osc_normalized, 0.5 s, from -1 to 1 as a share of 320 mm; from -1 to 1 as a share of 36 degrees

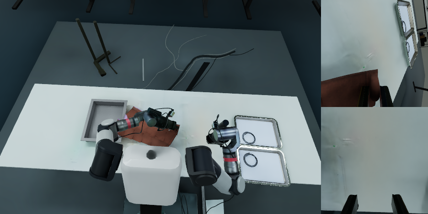R 217 -380 181, 13 2 -99, 2 -100 -2, 45. L 319 -137 132, 1 -80 -61, -35 -57 74, 12. Camera -166 -33 1343, 47 2 -88, 5 -100 1

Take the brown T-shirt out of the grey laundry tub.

[0.000, 0.000, 0.000, 0.000, 0.000, 0.000, -1.00, -0.218, -0.264, -0.211, 0.001, -0.229, -0.201, 1.00]
